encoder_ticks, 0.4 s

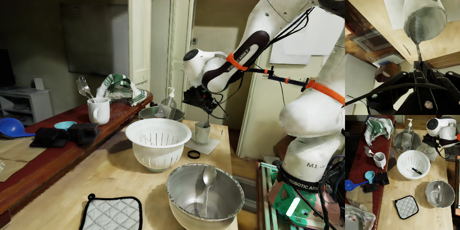R joints -49 -11 30 -144 -40 127 117, 374 -259 178, -21 -55 -81, 94 -35 0, 12. Camera 218 638 477, 35 -87 -35, -92 -40 6
1489,1922,2385,410,1598,3493,3377,12

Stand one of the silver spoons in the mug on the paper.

1477,1999,2391,411,1530,3539,3453,0
